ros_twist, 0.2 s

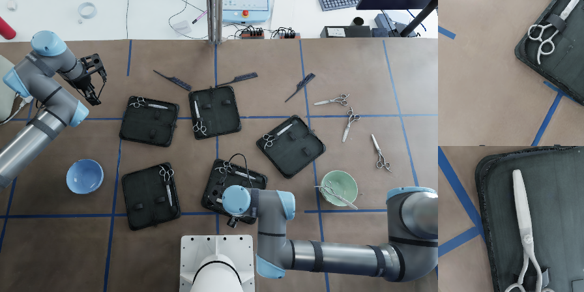R 209 -88 33, -3 -13 -99, 87 -48 4, 67. L 654 467 111, 0 0 -100, -90 -43 0, 72. Camera 149 1 1041, 29 -1 -96, -3 -100 1

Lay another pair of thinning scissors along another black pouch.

right_twist: {linear: {x: -0.001, y: 0.000, z: 0.049}, angular: {x: 0.00, y: 0.00, z: 0.00}}
right_gripper: {position: 0.067}
left_twist: {linear: {x: 0.000, y: 0.000, z: 0.000}, angular: {x: 0.00, y: 0.00, z: 0.00}}
left_gripper: {position: 0.072}
